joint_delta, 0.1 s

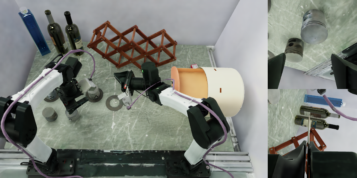R joints 32 97 57 17 -44 -106, 365 30 206, 21 94 -27, 7 26 96, 2. L joints -17 94 73 -69 -1 38, 259 255 116, 1 0 -100, -81 -58 -1, 82. Camera -150 -23 944, 52 -3 -85, 0 -100 4

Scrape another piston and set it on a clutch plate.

R500500500500500500498 L482496477508498507501
